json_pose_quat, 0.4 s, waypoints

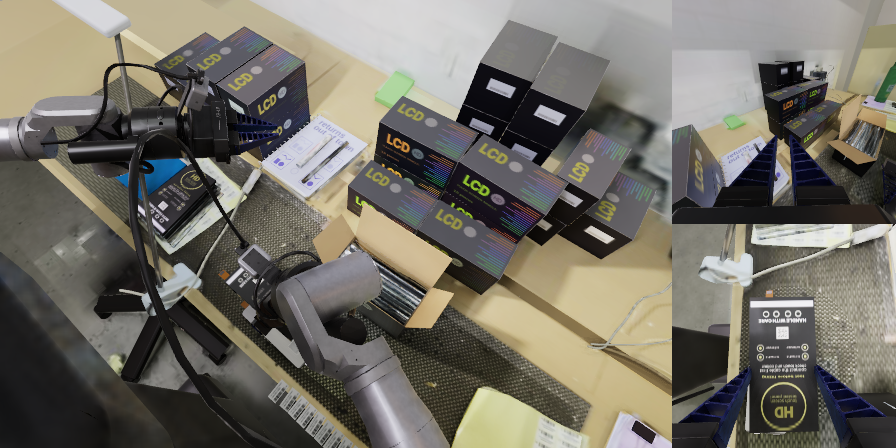R 267 -16 59, -5 51 -86, 100 1 -5, 86. L 467 145 240, 76 -64 -12, -64 -77 0, 19. Camera 176 -238 749, 37 30 -88, 63 -78 0
{"right": {"position": [0.267, -0.016, 0.059], "rotation": [0.204, -0.682, -0.682, -0.169], "gripper": 0.086}, "left": {"position": [0.467, 0.145, 0.240], "rotation": [0.226, 0.704, -0.258, 0.622], "gripper": 0.019}}

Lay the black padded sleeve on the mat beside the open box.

{"right": {"position": [0.312, 0.069, 0.039], "rotation": [0.205, -0.682, -0.682, -0.167], "gripper": 0.076}, "left": {"gripper": 0.020}}
